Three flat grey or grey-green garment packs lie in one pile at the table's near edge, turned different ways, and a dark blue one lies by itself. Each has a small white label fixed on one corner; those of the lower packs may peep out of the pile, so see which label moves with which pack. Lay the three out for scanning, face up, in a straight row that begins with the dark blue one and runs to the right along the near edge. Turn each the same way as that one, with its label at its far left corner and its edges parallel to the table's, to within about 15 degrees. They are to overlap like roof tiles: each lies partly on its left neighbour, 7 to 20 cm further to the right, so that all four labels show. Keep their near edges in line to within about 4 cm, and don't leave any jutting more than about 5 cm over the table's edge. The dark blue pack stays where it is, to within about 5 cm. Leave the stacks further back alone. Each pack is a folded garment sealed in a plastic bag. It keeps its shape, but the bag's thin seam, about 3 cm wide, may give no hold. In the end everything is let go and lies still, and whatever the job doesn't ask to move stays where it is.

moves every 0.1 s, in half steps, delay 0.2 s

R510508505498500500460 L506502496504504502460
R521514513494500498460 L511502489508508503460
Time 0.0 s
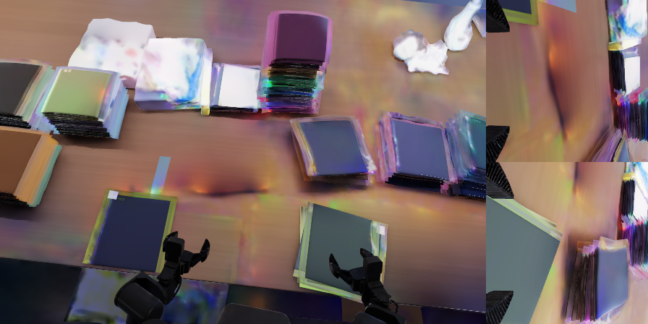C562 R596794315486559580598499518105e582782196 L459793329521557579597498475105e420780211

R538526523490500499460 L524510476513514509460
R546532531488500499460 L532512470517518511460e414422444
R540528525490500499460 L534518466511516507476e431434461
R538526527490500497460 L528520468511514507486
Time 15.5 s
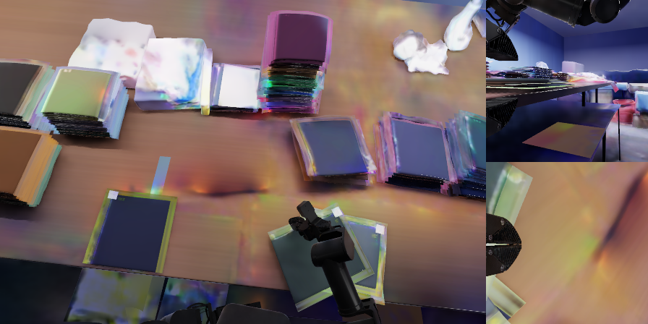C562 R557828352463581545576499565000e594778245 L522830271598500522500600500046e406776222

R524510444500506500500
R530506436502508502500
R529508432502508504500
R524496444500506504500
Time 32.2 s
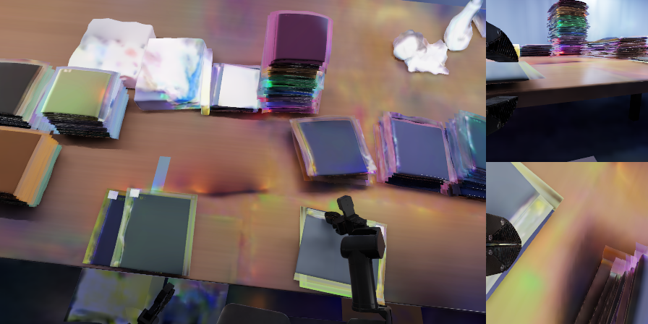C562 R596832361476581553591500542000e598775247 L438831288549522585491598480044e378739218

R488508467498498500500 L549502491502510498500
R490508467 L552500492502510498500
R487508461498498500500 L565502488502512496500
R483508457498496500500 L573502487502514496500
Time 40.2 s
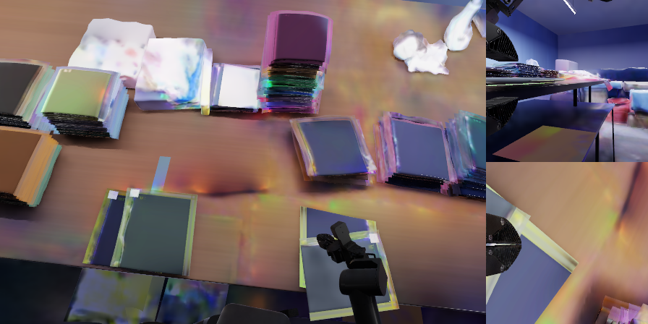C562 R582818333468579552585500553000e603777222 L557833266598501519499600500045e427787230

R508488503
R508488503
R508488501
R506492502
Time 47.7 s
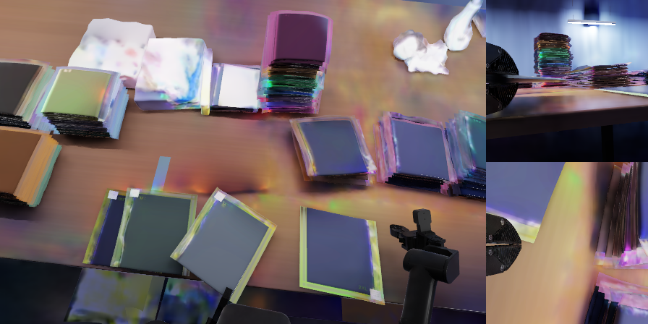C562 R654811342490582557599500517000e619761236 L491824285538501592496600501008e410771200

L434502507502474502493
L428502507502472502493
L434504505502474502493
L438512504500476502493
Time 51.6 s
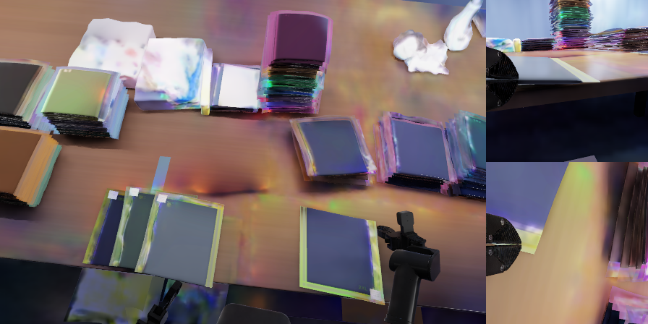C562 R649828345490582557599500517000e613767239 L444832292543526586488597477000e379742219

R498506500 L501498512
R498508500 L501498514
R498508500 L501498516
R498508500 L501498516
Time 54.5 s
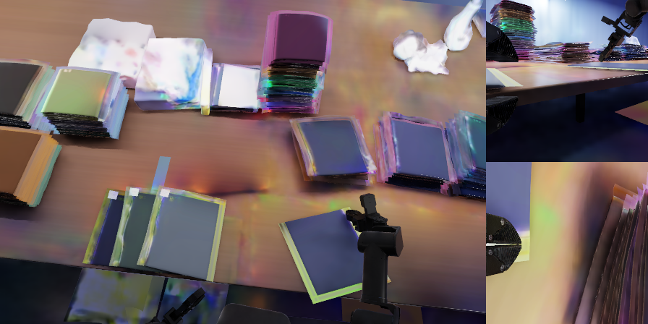C562 R619835366484581556596499529000e601770254 L469831283572517567489598486044e382748220

R435506511498488500500 L541504485504516496500
R444506508498490502500 L532502492502512498500
R444506504498490502500 L530502492502512498500
R436506502498488500500 L541502487504516496500
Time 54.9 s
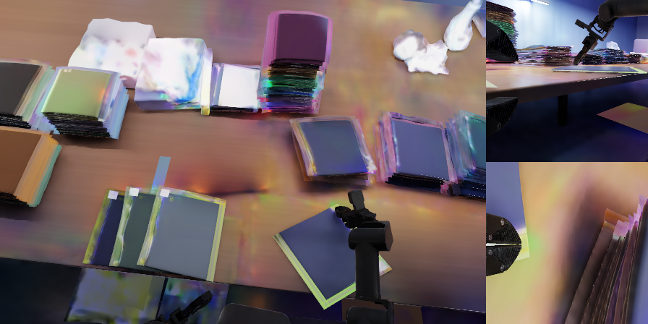C562 R608835369480581555593499536000e598771256 L476832280579515560490599488045e384751221

R442506502498490502500 L530502492502510496500
R444506498498490502500 L526500494502510498500
R439506494498488500500 L531502490502512498500
R443506494498488502500 L526502492502510498500
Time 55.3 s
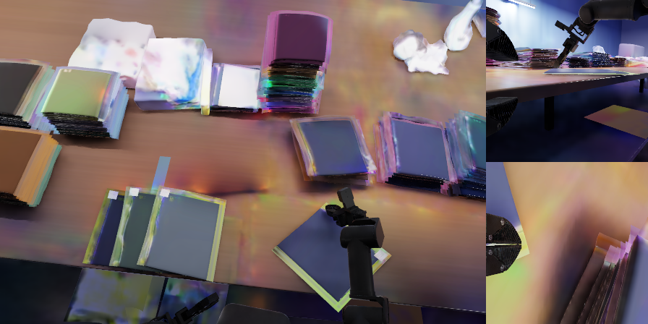C562 R597835370476581553591499542000e596772257 L483832278585512552492599491045e385755222

R455506491498492502500 L518502495502506498500
R461506489498492500500 L514502497500506498500
R457506489500492500500 L514500495
R465506490500494500500 L508500497502504500500
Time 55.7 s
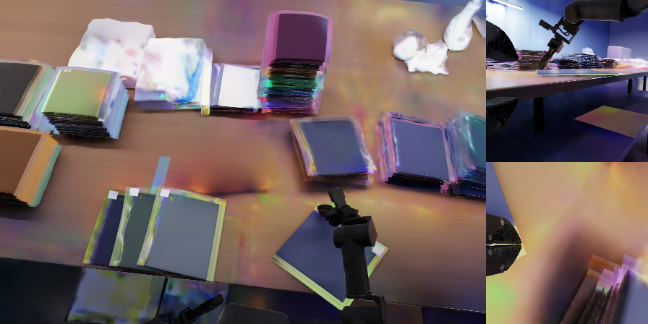C562 R589835370473581551588500548000e594772257 L487832277587510548493599492045e387757223

R473506492 L508500495
R479506491498496500500 L506500498
R481506491 L506500496
R483506493 L506500498500502500500
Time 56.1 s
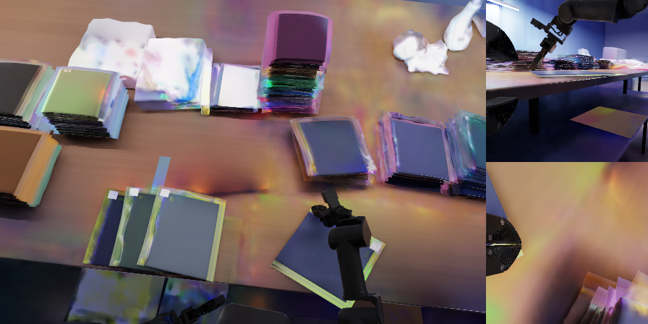C562 R582835369471581551586499551000e593774256 L488832277588510546493600493045e387757223

R483506493498496502500 L506500498
R483506491 L506500498500502498500
R485506491 L506500496
R489506493
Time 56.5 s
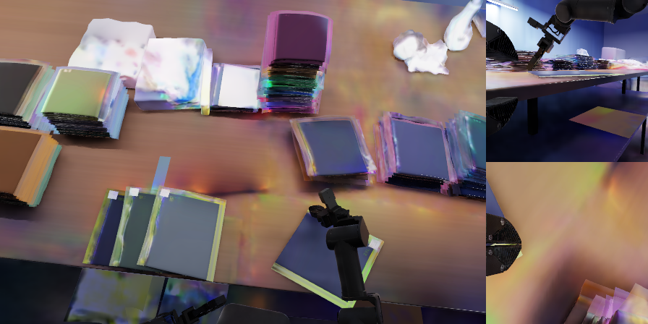C562 R580835369470581550585499553000e592774256 L489833277589510545493600493045e387758223

R494506494
R498506494
R498506494
R498504496
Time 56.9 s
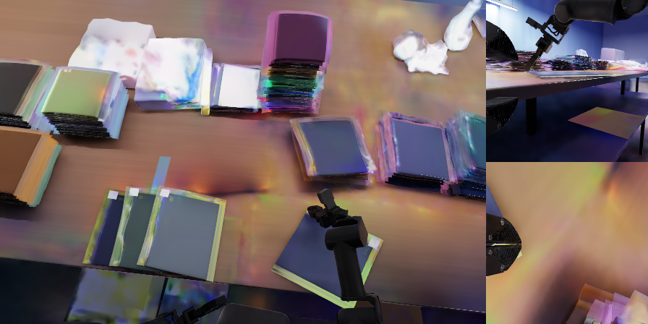C562 R578835368469581549585500553000e592774255 L490833276589509545493600493045e388759223

R500504498
R500504498
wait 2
R489502491500498500500 L508500499500502500500
R481502481500496500500 L514500497
R466502466498492500500 L528502494502504500500
R457502455498492500500 L539502491502506500500
R456504447500492500500 L556502492500508498500
R460504445500492498500 L565502489500510498500
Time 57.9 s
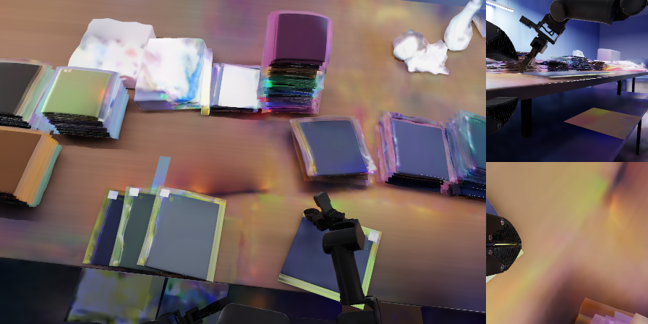C562 R572835362467581548582500557000e592776251 L495833275590508542493600494045e390761223

R466504440500494498500 L569502489502510498500
R468504438500494500500 L569504489502510498500
R483504461 L542502493
R489504461 L542502493502504498500
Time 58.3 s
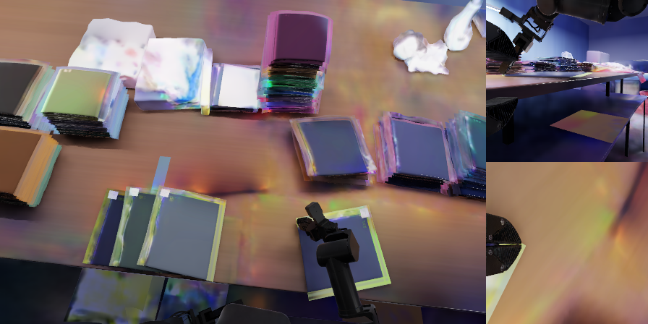C562 R565835353465581547580499560000e592779243 L507833273593507536494600495045e395767224

R484504445498498500500 L557506488502508498500
R487504459 L543502491500506498500
R493504456502498500500 L542502495500506498500
R490502443504498502500 L557506490502508500500
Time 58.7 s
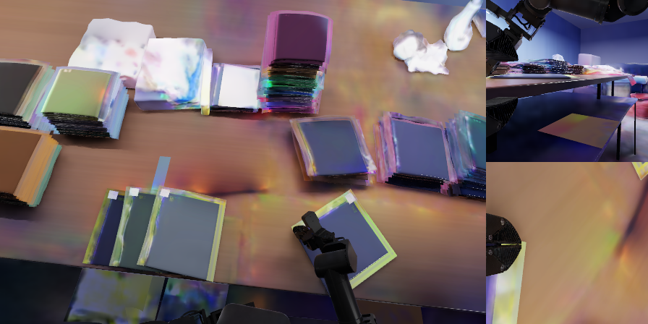C562 R560835345464581546578500562000e593781235 L517833271595505532496600497045e401772224

R493504456 L544502493
R497504458502500504500 L542502493500506498500
R498502444504500506500 L557506490500508498500
R499504456 L544500493502506498500
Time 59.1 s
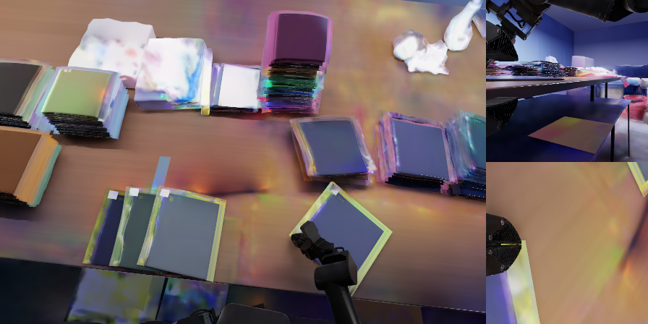C562 R558835336462579548578499563000e593782226 L527834269596504528497600498045e406776226

R503500462502502502500 L544504493502506500500
R505486462508502503500 L557508488500508500500
R502488472506502504500 L543500491500506498500
R506470494 L540504493502506498500
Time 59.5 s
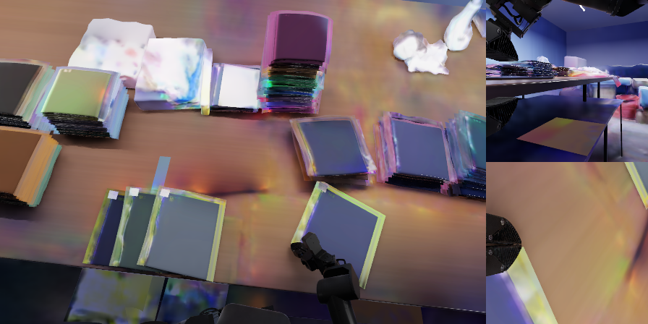C562 R557836327459577549578501563000e592782216 L537834267597503523498600499045e412780227

R507442510 L555508490502508500500
R517428517 L553500490500508498500
R523434520506500500500 L532502494
R525444518506500498500 L518506497
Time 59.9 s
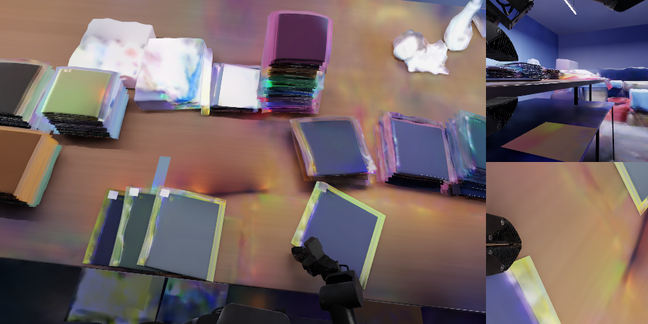C562 R557830323458576549578502562000e593782212 L548834265598501518499600500045e420784230

R521454515 L516502497500502500500
R517460515 L512502499
R515466513 L508502499
R515470513 L506504498500502500500
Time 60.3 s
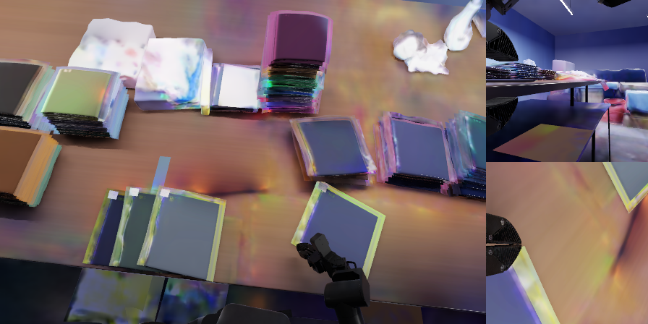C562 R561821324458576550578501563000e597780215 L552835265599500516500600500045e423786231

R513474511 L504504498
R511476511 L504502500
R511478509 L504500498
R511478509 L504502500
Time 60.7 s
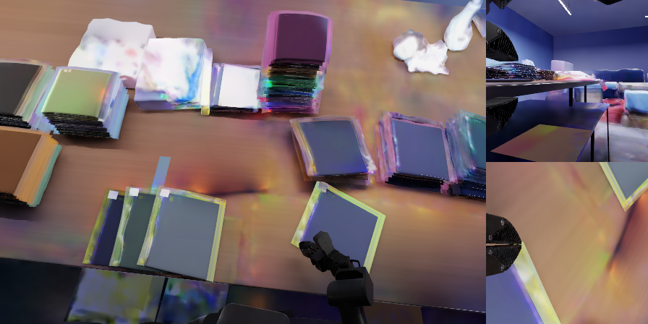C562 R563819325459576550578501563000e598779216 L553835264599500515500600500045e424786231

R511478509 L504502500
R509480509
R507484510
R505486508
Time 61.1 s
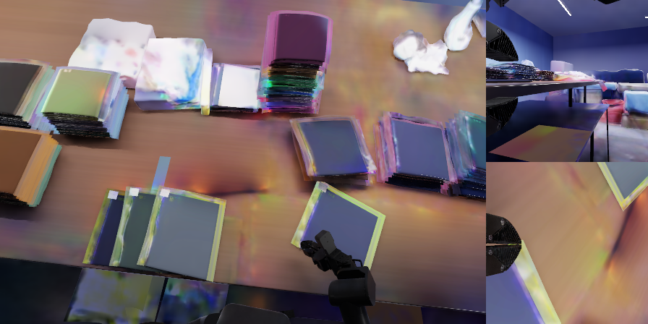C562 R564816325459576550578501563000e599779216 L554835264599500515500600500045e425786231

R505488508
R505488508
R505488508
R502492506
R500496504
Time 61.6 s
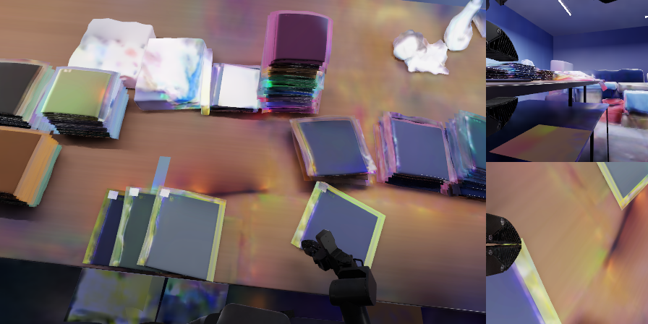C562 R564815326459576551578500562000e599779217 L554835264599500515500600500045e425786231

hold
hold
hold
hold
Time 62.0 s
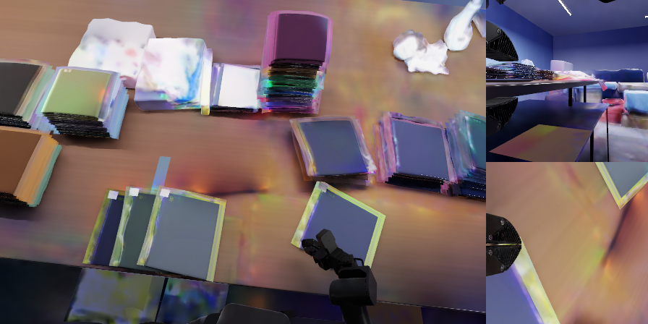C562 R564815326459575551578500563000e599779217 L554835264599500515500600500045e425786231

R517504513500504500500
R534508528498506500500
R549512539498510500500
R555512546498512500500
R555514546498512498500
R555514546498510498500
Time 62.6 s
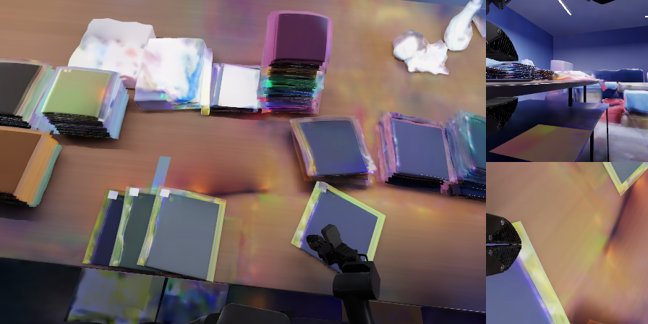C562 R571816332462576553581500559000e600779221 L554835264599500515500600500045e425786231

R555514546498510500500
R555514544498512500500
R555512544498512498500
R555514546498512498500
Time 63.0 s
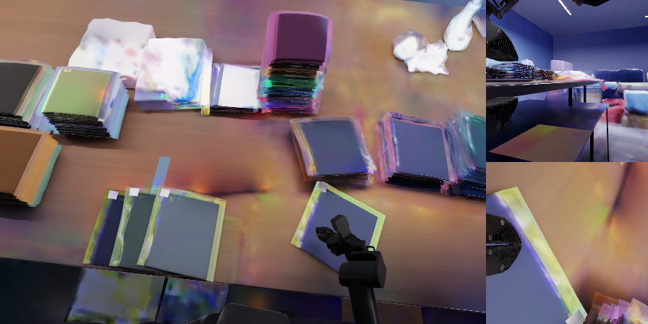C562 R582819341466577554585501552000e601778228 L554835264599500515500600500045e425786231

R553514546498510500500
R553516544498510500500
R555516546498512498500
R553514544496512498500
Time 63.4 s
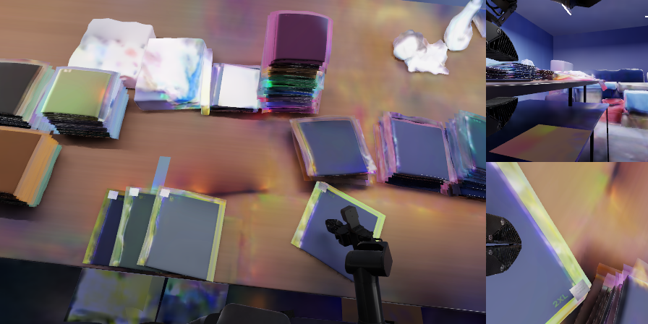C562 R595822352472578556589500545000e602776237 L554835264599500515500600500045e425786231

R549514545496510500500
R551514547498510500500
R553516544498510500500
R551514545498510500500
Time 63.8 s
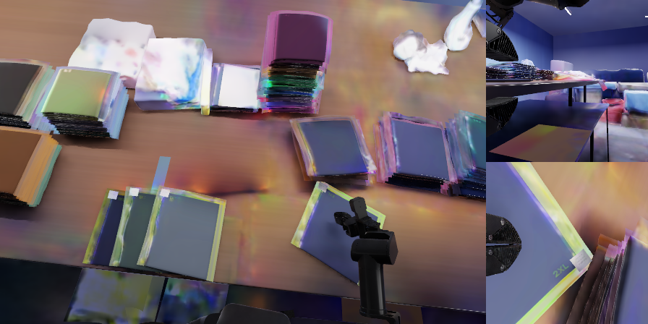C562 R605824360476579556592501538000e602773245 L554835264599500515500600500045e425786231

R553514546498512498500
R551514545498512498500
R549516545496510500500
R551516545496510500500
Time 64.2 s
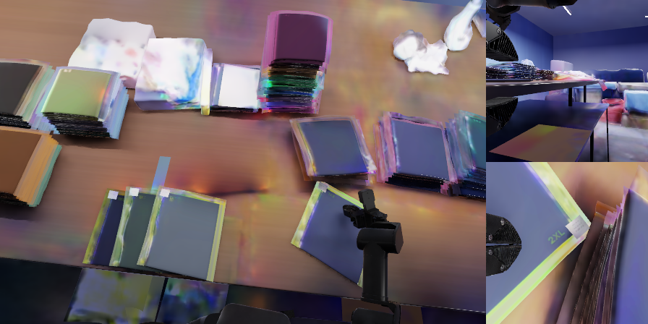C562 R617827369481580557595500531000e602768256 L554835264599500515500600500045e425786231

R551512545498512500500
R549516543498512500500
R545518541498510500500
R528512526496506500500
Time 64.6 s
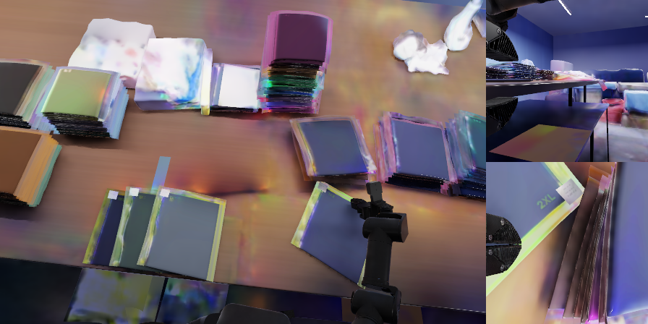C562 R629831379487581558597500523000e600757270 L554835264599500515500600500045e425786231

R515506513
R506512506e490462527
R500522494500502498500
R496520494
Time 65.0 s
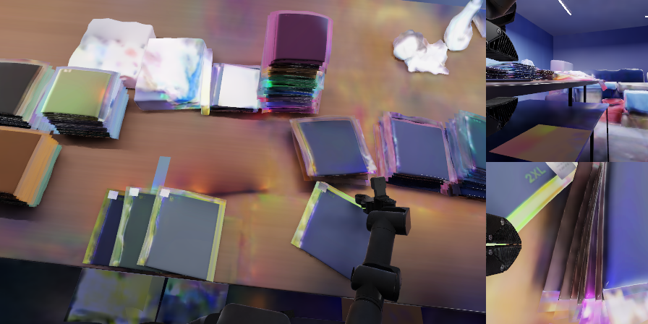C562 R634833383490581558598499520000e597744281 L554835264599500515500600500045e425786231

R496512494
R498506496
R498506496
R498506496
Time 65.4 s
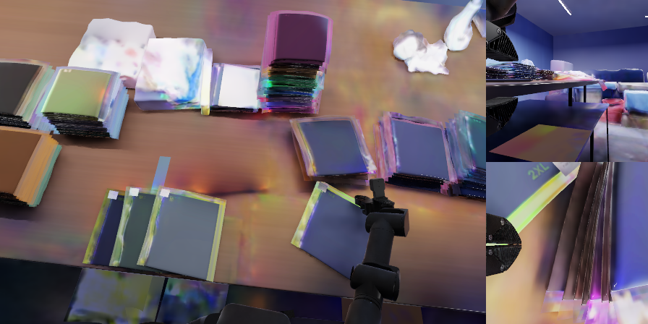C562 R634834382490581558598498519000e597744282 L554835264599500515500600500045e425786231

R498506496
R498504498
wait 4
R500498498
R500494498
R496496494502498502500
R491498493504496504500
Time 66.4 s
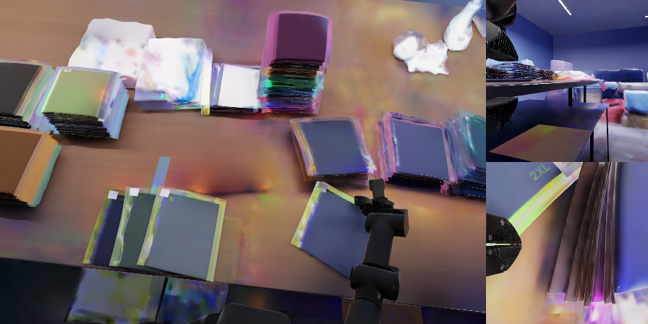C562 R633835382490581557598499519000e597742283 L554835264599500515500600500045e425786231

R495504482500498502500e494444526
R490498477e492438527
R486498467
R478500447496500500500
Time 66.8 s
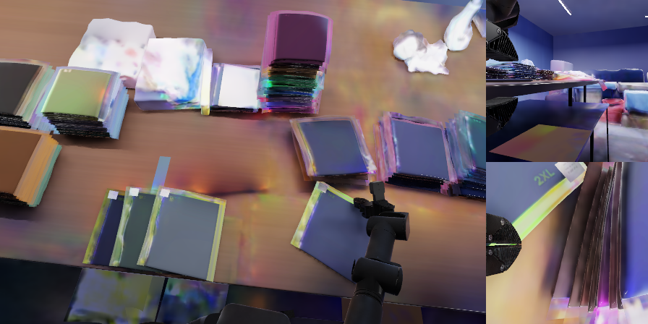C562 R632836379487580558598500521000e596735286 L554835264599500515500600500045e425786231

R478500435
R479500433496498500500
R479500431
R477500433498498500500
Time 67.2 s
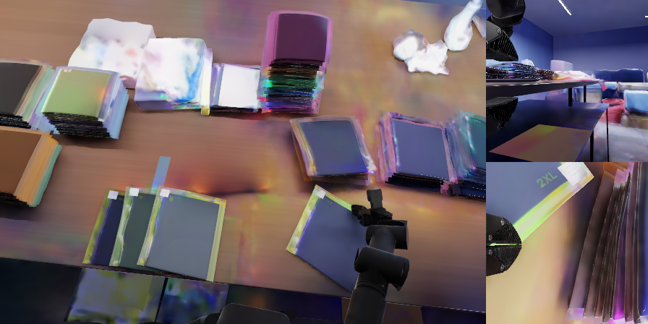C562 R627835370487581557598501522000e594722290 L554835264599500515500600500045e425786231

R475500434498496500500
R475500434
R475502434496496500500
R474502436
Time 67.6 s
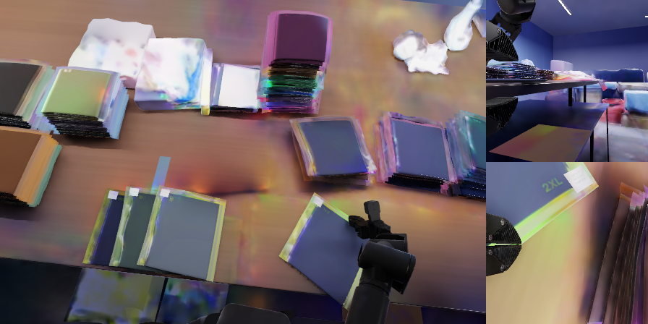C562 R622835356485581557597500525000e595713290 L554835264599500515500600500045e425786231

R474502436498496500500
R476504442496490504500e689466355
R484496469500500506500e719506299
R491492487e679542299
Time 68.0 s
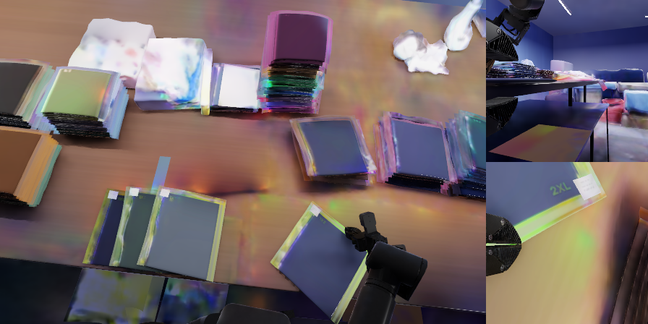C562 R617836345483582554595500530000e598708288 L554835264599500515500600500045e425786231

R500500500500500500500
R500500500500500500500
R494506494
R498502496
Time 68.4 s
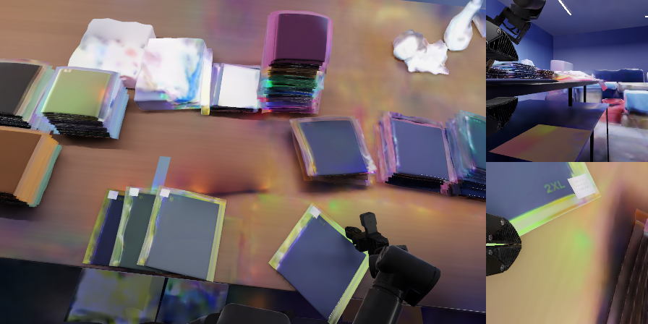C562 R617835346483582555595500530000e603706285 L554835264599500515500600500045e425786231

hold
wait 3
R506498506 L518500503
R513496513 L536500506
R524486522 L559498510502498500500
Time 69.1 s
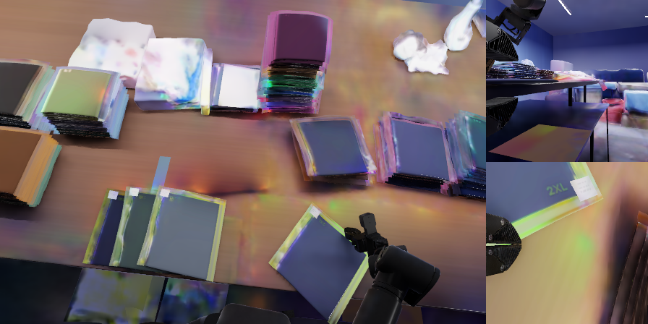C562 R616835345482582554595501531000e603706285 L555835264599501515500600500045e427787232

R530480526 L567500513
R528480524 L559498510500498498500
R532466526 L559500512
R538452525 L565502514500496500500
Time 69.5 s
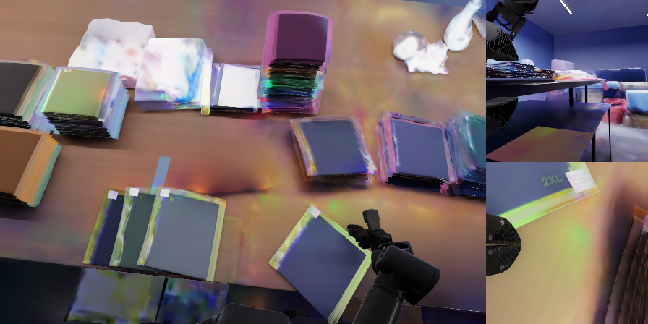C562 R620833349482582554595501531000e603706285 L566835266599500516500600500045e435789233

R534456524 L551498511
R535456520 L545500507e538500523
R541448517 L551504511e544500531
R535458518 L540498505
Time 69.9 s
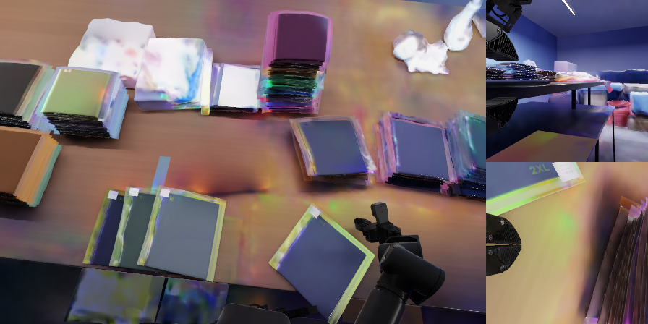C562 R626826352481582554595501531000e604703284 L577835268598500519500600500045e446790234

R535458516502500498540 L528498504500502500488
R543450509500500500540e517478483 L524502506500500502488
R539456513502502498540e517482483 L520498505500500500491
R535456516504502500540 L506498502500500500463
